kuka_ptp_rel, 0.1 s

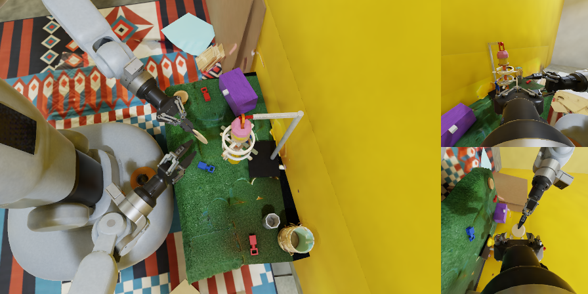R joints -34 33 -64 120 -48 -37 23, 391 5 183, 77 63 -7, -1 12 99, 70. L joints 32 -17 44 -127 -54 -1 -8, 408 43 191, 60 -72 -34, -77 -63 -2, 2. Camera 422 -247 848, 7 34 -94, 98 -19 0

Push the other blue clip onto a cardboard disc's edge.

R: PTP_REL {A1 3.34, A2 -0.66, A3 0.71, A4 2.70, A5 -0.13, A6 0.91, A7 -10.78}
R: GRIP(70.5)
L: PTP_REL {A1 0.80, A2 4.51, A3 0.07, A4 0.45, A5 -0.69, A6 -3.68, A7 3.04}
L: GRIP(0.0)
